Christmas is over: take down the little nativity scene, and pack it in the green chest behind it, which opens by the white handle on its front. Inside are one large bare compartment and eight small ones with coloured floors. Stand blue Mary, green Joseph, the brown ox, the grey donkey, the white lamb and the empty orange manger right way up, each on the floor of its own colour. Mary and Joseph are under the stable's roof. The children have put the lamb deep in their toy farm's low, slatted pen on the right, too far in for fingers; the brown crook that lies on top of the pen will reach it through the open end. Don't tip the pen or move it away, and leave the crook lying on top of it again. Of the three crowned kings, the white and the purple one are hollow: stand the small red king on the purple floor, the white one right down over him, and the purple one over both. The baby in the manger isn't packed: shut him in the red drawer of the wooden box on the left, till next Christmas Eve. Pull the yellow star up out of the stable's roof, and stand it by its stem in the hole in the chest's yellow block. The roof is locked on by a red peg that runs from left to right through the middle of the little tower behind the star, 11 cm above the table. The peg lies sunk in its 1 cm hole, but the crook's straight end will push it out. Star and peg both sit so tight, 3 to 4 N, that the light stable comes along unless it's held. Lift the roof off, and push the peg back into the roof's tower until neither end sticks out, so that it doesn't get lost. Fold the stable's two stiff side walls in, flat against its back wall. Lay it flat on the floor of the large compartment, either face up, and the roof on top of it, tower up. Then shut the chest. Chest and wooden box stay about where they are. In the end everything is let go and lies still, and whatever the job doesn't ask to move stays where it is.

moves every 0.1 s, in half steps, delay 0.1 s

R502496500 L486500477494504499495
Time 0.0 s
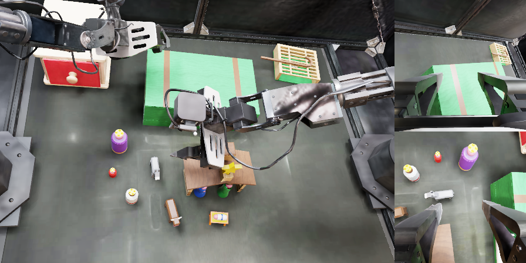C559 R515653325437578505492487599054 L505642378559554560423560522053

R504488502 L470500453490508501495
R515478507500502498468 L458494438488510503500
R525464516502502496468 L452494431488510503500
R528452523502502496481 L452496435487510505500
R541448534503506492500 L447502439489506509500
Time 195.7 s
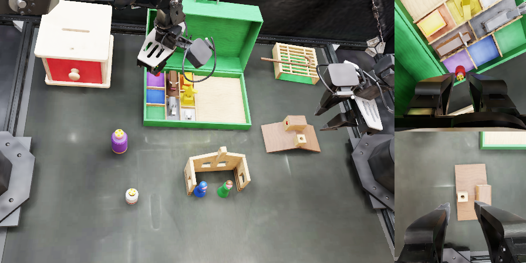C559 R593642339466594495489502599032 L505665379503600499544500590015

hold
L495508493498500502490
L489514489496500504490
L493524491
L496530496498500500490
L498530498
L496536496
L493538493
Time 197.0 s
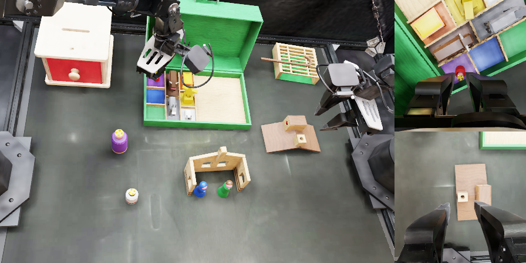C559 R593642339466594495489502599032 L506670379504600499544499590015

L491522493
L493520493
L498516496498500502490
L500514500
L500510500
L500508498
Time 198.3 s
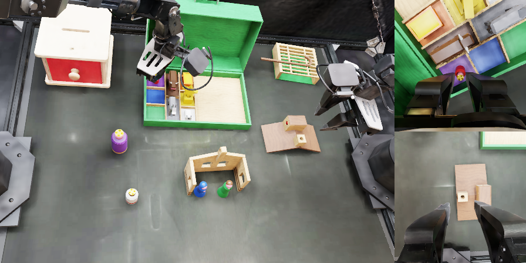C559 R593642339466594495489502599032 L505672379503600498544501590015

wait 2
R473504489500498502507 L500500500500500500514
R444504479499496506507 L502500500500500498511
R425500469499494510500 L504480504502500498507
R419498466501494510500 L508460505504500496500
R417496468501496510500 L509446507505500494500
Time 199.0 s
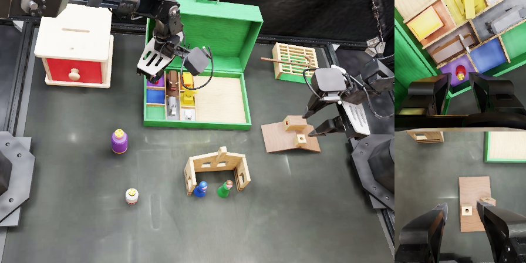C559 R585644335464593494488502599038 L506672379503600498544501590025

R417492466501494510500 L507440509507498495500
R417488468499494512500 L504446504
R419486466499494512500 L502450502
R417482466499496512500 L504462500
R417482464499496510500 L502476500
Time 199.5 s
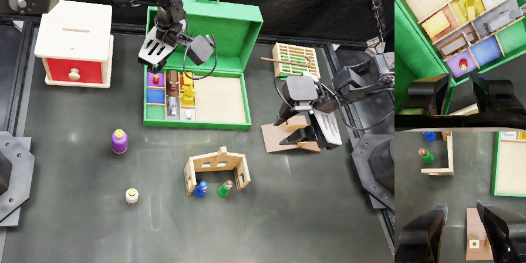C559 R567643329459591492484501599038 L506663380504600499544499590025

R417480466499494510500 L504484500
R417480466499494512500 L496486484
R417480466499496512500 L485486466500500498500
R417480464497496512500 L478490452
R417486464497494512500 L477490446
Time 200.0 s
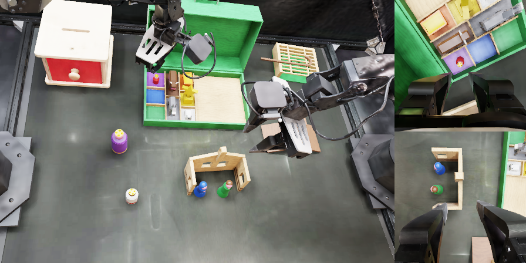C559 R550642322454588490480501598038 L504662378504600500544499590025

R417488464499494514500 L477490444
R417488464499496514500 L477492444
R419496460499494512500 L471486447498496498500
R421504465497496512500 L463480448498492498500
R423508465497496512500 L458476450498488496500
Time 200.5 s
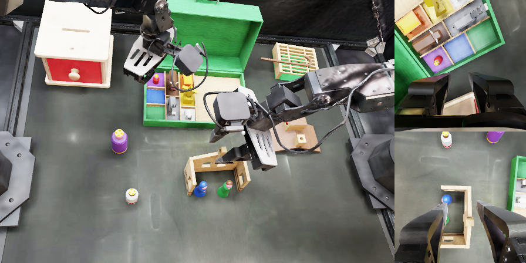C559 R534643316450586488477501597038 L500660369505600499543499590025

R425514465497494512500 L450472453497484492500
R427518465497494512500 L442466452495480489500
R429522467497494512500 L438464456495478489500
R433524468499494514500 L433464460493476489500
R437526468499496512500 L432466458493476489500
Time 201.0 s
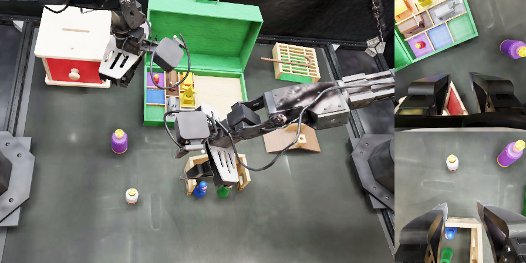C559 R518653310446583484475502597038 L489651359513599498531498595025

R439524468497496512500 L436468458493478491500
R448518473499496510500 L436470456495478491500
R456514478499498508500 L434470456495480489500
R462508480499498508500 L438472458495480489500
R473492483499498508500 L438472458495480489500
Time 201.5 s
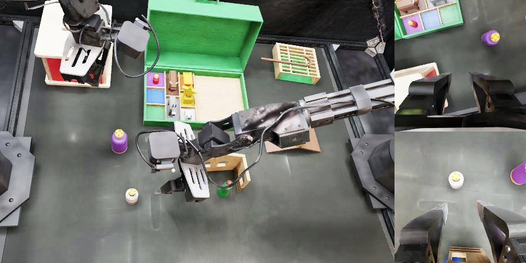C559 R507664306444581483473502596038 L475642351523597499515497599025

R485480487499498508500 L436472456493480489500
R491472489499498508500 L438474456493482491500
R491472491499498506500 L440476458495482491500
R493470489499496506500 L447480461495486491500
R493472491499498506500 L453486466495488493500
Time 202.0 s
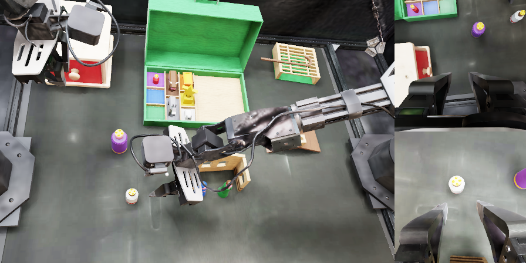C559 R505665306443580483473502596038 L462633342532595503501497600025

R495474491 L462490472494490495500
R497476494 L476500480494494497500
R496478498 L482504480492494499500
R496480500 L481504484492494499500
R496488502 L483504484492496499500
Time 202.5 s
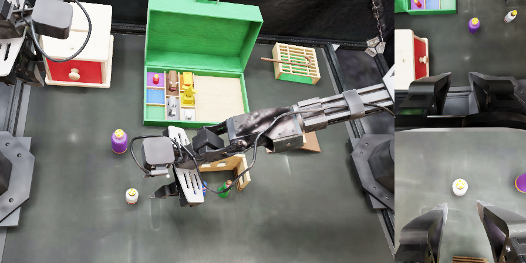C559 R505663304442580482472501596038 L455628338536593505495496600025

R498494500 L485506487492496499500
L487506489492496499500
L487508489492496499500
L487508489492496499500
L491508491492498499500
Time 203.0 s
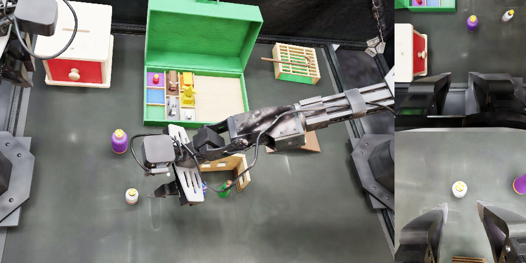C559 R505662304441579482472501596038 L452627336538592506492497600025

L497512494492498501500
L500514496492498501500
L502514496492500501500
L502514496494500501500
L502512496494500501500
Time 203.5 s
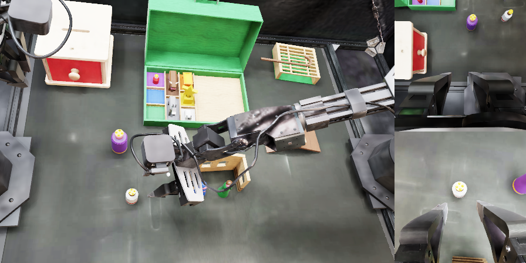C559 R505662304441579482472501596038 L450626335538592506491497600025

L500512496494500501500
L502508498
L500504498
hold
hold
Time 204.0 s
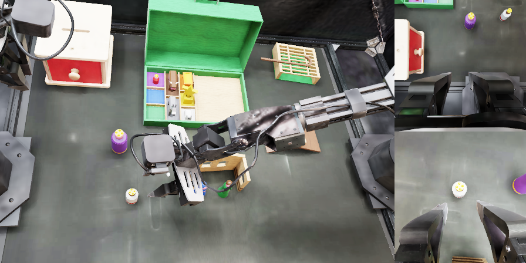C559 R505662304441579482472501596038 L451628335538593504491500600025

hold
R490516497
R480530494
R474544494
R478552494
R482550494
R488540497
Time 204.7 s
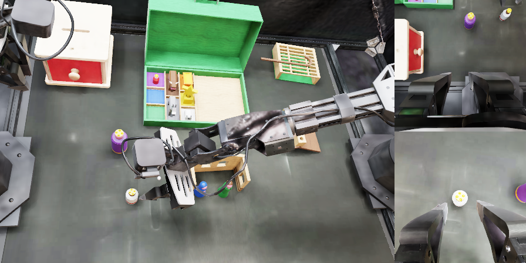C559 R500665303440578482472501596038 L451628335537593504491500600025

R490536497
R492534497
R492536497
R492538497
R492536495
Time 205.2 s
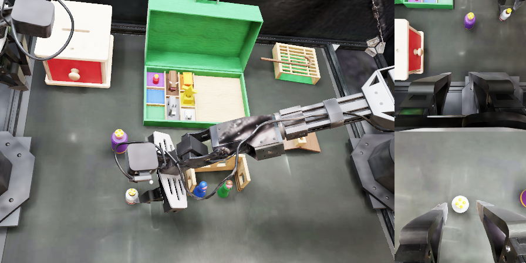C559 R498668303440578482472501596038 L451628335537593504491500600025

R494534495
R498530498
R500526498
R502524498
R502522500
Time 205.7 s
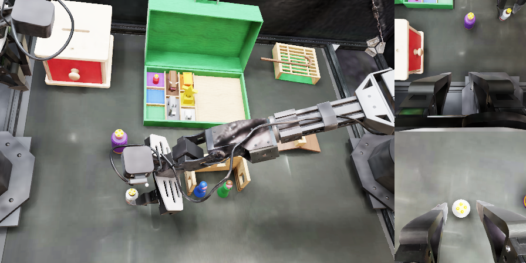C559 R496670302440578482472501596038 L451628335537593504491500600025

R502522500
R502516502
R500510502
R500504502
hold
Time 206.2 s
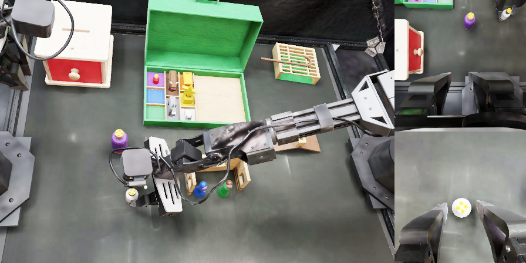C559 R496672302441579482472501596038 L451628335537593504491500600025

hold
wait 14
R500502502500500500474
R500500500500500500474
R500500500500500500485
R500500500500500500489
